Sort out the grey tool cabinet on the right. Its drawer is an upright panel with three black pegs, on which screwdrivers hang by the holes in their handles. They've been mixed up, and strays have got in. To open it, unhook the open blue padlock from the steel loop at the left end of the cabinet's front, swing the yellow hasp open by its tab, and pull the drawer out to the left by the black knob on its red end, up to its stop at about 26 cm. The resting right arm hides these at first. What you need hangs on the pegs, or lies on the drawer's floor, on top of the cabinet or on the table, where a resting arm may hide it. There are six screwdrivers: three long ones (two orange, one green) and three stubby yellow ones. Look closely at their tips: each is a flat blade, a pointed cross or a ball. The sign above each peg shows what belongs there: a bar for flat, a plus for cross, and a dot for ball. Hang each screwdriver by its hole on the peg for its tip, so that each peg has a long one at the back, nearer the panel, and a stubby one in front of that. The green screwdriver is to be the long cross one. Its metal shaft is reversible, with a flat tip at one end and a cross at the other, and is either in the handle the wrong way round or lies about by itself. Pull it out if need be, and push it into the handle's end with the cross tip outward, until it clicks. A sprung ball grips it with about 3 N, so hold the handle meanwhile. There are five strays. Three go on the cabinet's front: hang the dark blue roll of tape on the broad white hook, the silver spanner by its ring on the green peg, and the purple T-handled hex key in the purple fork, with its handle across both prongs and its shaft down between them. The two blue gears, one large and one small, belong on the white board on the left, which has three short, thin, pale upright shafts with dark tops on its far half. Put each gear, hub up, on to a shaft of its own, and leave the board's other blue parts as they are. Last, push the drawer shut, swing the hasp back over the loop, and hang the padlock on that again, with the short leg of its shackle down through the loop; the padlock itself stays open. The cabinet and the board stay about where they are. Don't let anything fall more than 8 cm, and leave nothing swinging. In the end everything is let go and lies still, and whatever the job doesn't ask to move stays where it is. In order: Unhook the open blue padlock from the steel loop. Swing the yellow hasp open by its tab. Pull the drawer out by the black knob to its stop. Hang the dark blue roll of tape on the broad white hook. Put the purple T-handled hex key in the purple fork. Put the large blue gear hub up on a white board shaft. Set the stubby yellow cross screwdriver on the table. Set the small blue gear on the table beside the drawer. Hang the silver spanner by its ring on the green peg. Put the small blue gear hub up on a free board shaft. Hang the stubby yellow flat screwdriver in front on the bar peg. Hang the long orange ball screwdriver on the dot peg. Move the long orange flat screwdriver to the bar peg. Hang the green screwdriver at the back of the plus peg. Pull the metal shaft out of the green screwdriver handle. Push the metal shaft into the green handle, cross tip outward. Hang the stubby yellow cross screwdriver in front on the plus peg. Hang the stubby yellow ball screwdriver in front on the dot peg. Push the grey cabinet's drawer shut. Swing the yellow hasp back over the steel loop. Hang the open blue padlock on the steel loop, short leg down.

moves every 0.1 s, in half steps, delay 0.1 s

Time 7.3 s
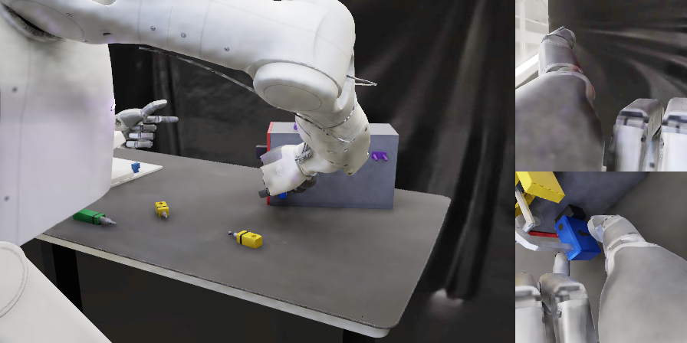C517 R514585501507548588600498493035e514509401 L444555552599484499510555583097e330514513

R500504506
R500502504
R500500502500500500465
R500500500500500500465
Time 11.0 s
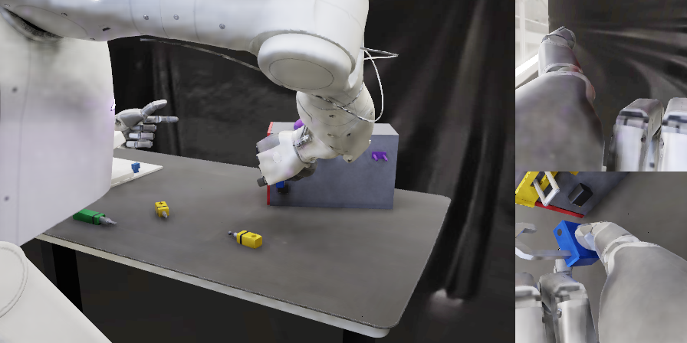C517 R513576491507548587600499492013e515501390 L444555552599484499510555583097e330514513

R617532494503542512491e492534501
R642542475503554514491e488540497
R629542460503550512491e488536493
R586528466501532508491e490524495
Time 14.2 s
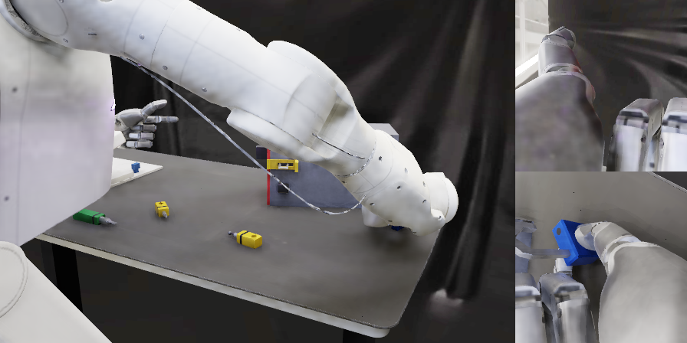C517 R572594479563542566570507429013e508522399 L444555552599484499510555583097e330514513

R500500500
hold
R500500500
hold
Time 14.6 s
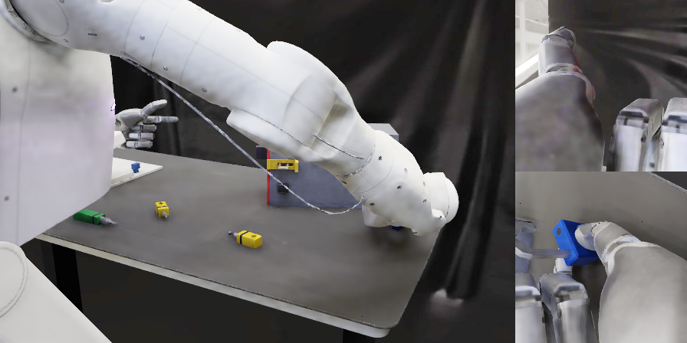C517 R572594479563542566570507429013e508522399 L444555552599484499510555583097e330514513

hold
R500500500502500500525
R500500500502500500525
R500500500500500500516
hold
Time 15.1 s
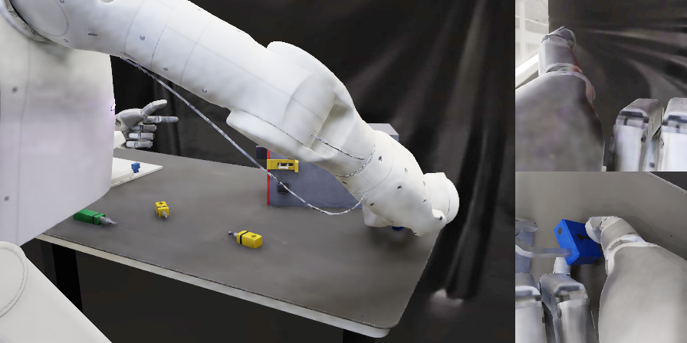C517 R572594479563541566570507429031e508522399 L444555552599484499510555583097e330514513

hold
hold
hold
R494498494
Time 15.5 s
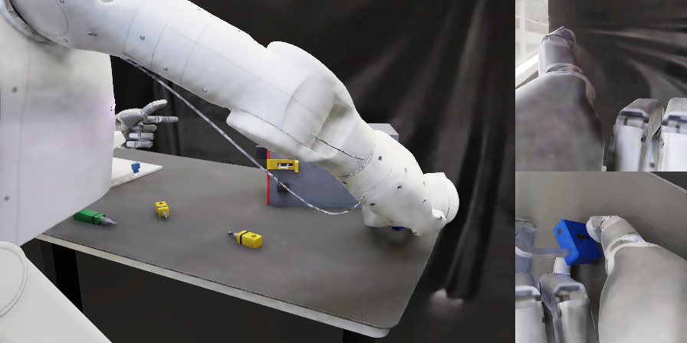C517 R572594479563541566570507429032e508522398 L444555552599484499510555583097e330514513

R487496487
R478480474
R470464468
R476466462
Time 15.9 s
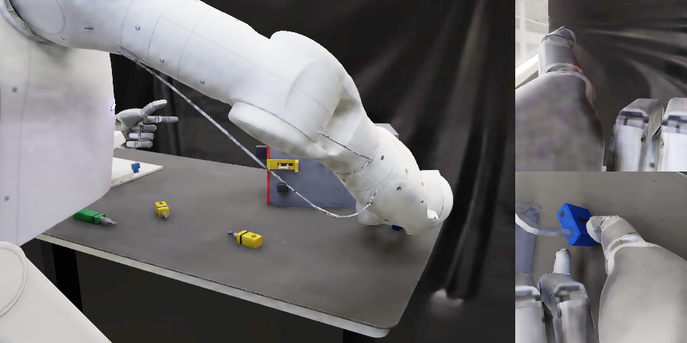C517 R567590475562541566570507429032e509517389 L444555552599484499510555583097e330514513

R485474461
R493486478e496488472
R500496494e495504490
R496504500
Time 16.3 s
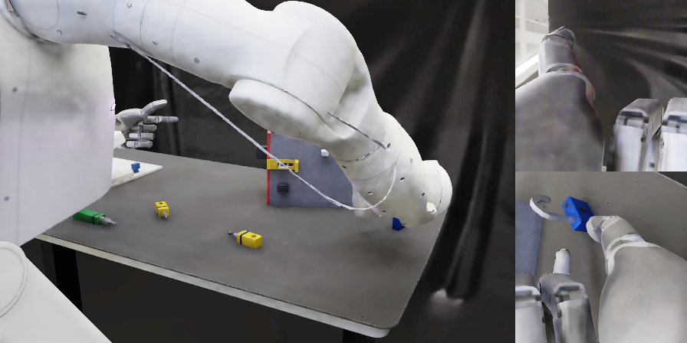C517 R565586470563541566570507429032e510512381 L444555552599484499510555583097e330514513

hold
hold
hold
R500502502498498496500e500500502
R495504508493494488500e504496504
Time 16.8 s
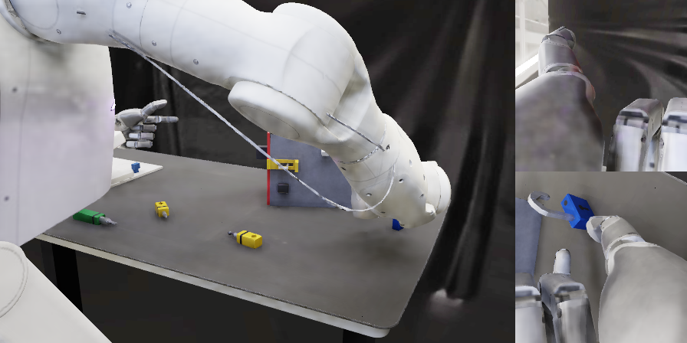C517 R565587470563541566571506429032e510512381 L444555552599484499510555583097e330514513

R491506513488488475500e506490506
R491506515485480461500e509486511
R491502519483474451500e509482511
R486494523486470445500e511478511
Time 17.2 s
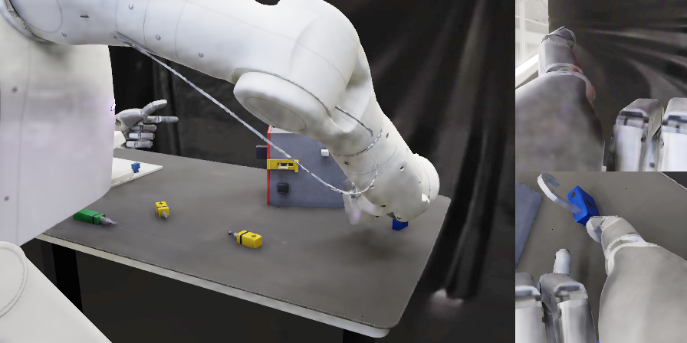C517 R563588474563531571578478441032e511509383 L444555552599484499510555583097e330514513

R484486523488466441500e509476509
R478480523492464439500e510474507
R471474522496462440500e508474505
R465468522502460444500e508474503
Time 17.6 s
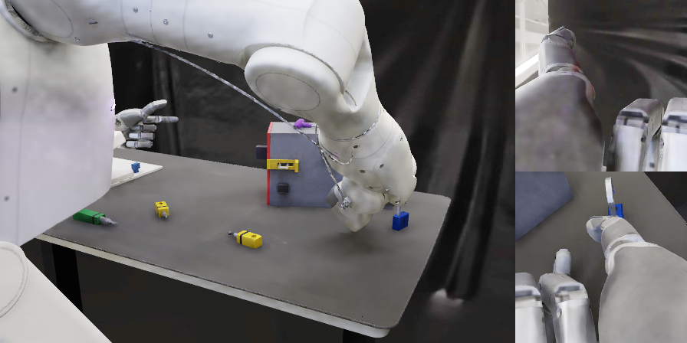C517 R557584479551510586572440464032e513504384 L444555552599484499510555583097e330514513

R459472515505460452500e506476500
R455474511505464460500e504480498
R457478507506470468500e502482496
R466484504506476476500e502488498
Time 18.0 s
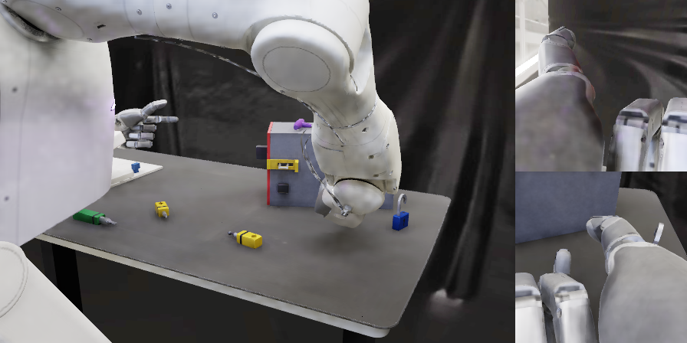C517 R549579482529495596559422478032e514500384 L444555552599484499510555583097e330514513

R480490501503486486500e500492498
R494496500502496496500e500498500
hold
hold
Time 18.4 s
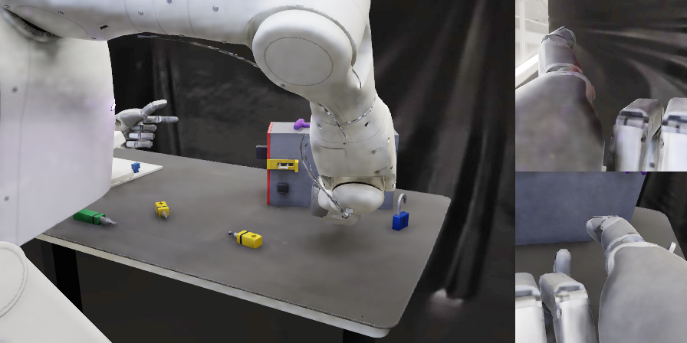C517 R545577482521491597554418481032e515499384 L444555552599484499510555583097e330514513

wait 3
R495500508500494494500e502500506
R484502525503482484500e504504524
R467504544506468472500e509506547
R452500555508452462500e510502567
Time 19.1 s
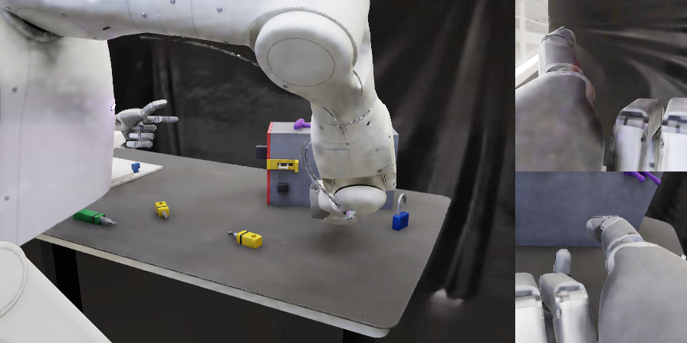C517 R541578487506487599546412486032e515499391 L444555552599484499510555583097e330514513

R446494561509440454500e509494579
R444486555507434452500e505484584
R451480541505432452500e501472580
R464478526503436456500e497470570
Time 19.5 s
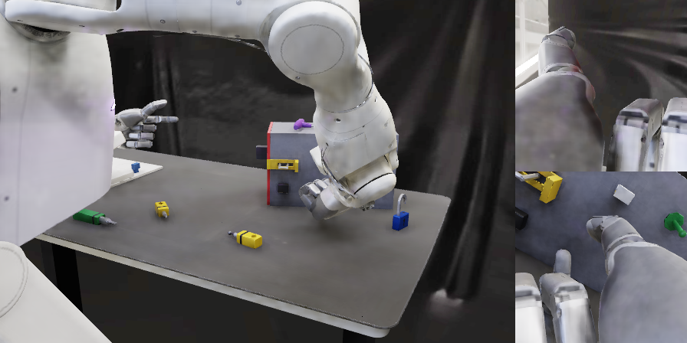C517 R530576497453490588516401497032e517497406 L444555552599484499510555583097e330514513

R477482513500450466500e496472554
R490488505497470480500e496480532
R498494502498490494500e499492512
hold
